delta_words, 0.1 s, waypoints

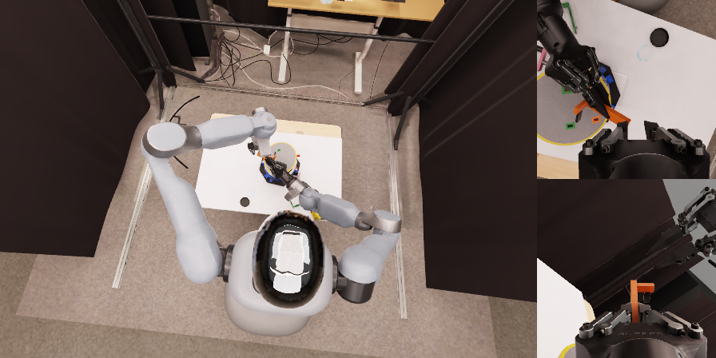R 0 1194 507, -69 -1 72, 41 -83 39, 9. L -40 1129 497, -11 99 7, -97 -9 -21, 23. Camera 1400, 1 95 31, 100 -1 0

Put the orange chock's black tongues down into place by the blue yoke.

R near 1 tipaway 0 close 9 L left 6 near 8 tipnear 2 ccw 9 tipright 4 open 1
